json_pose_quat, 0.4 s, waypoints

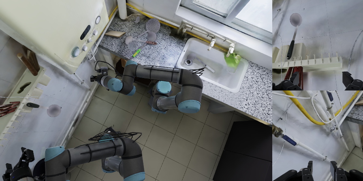R 383 30 541, 66 14 -73, -40 -77 -50, 40. L 223 561 893, 82 7 -57, -9 100 0, 88. Camera -74 72 1764, 15 -14 -98, -70 -72 0
{"right": {"position": [0.383, 0.030, 0.541], "rotation": [0.180, -0.886, 0.288, -0.316], "gripper": 0.040}, "left": {"position": [0.223, 0.561, 0.893], "rotation": [0.461, -0.041, 0.886, 0.020], "gripper": 0.088}}

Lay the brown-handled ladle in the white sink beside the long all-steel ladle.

{"right": {"position": [0.399, -0.140, 0.478], "rotation": [0.110, -0.819, 0.539, -0.166]}}
